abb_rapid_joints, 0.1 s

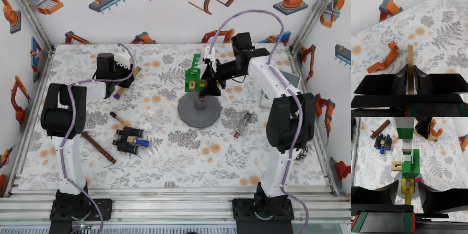R joints 11 112 95 -50 -56 -61, 405 -108 166, 7 85 -52, 100 -8 0, 59. L joints -9 123 74 16 17 13, 543 181 42, 76 -41 -51, -47 -88 0, 15. Camera -177 -3 948, 50 -1 -87, 0 -100 1
T_ROB_R: MoveAbsJ [11.2,111.6,95.1,-49.6,-55.7,-61.2], vmax, fine, tool0;
T_ROB_R: g_MoveTo 59.3;
T_ROB_L: MoveAbsJ [-8.7,122.5,74.5,15.5,16.7,12.7], vmax, fine, tool0;
T_ROB_L: g_MoveTo 15.5;

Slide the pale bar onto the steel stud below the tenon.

T_ROB_R: g_MoveTo 19.5;
T_ROB_L: MoveAbsJ [-8.7,122.5,74.4,15.5,16.7,12.7], vmax, fine, tool0;
T_ROB_L: g_MoveTo 0.0;
